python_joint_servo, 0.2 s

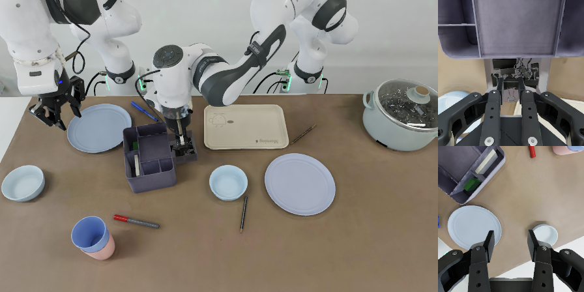R joints 14 -6 -11 -107 -4 101 -52, 529 -385 292, 1 -6 -100, 84 -53 4, 48. L joints -32 34 -27 -79 15 109 22, 471 -118 107, -3 1 -100, -98 -19 3, 24. Camera 1041 -33 886, -58 3 -81, 3 100 2
right.servo_j([0.248, -0.111, -0.184, -1.859, -0.075, 1.756, -0.913])
right.gripper.move(0.048)
left.servo_j([-0.554, 0.600, -0.478, -1.387, 0.259, 1.903, 0.387])
left.gripper.move(0.024)

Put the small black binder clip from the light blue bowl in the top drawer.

right.gripper.move(0.049)
left.servo_j([-0.571, 0.645, -0.464, -1.332, 0.285, 1.913, 0.378])
left.gripper.move(0.000)
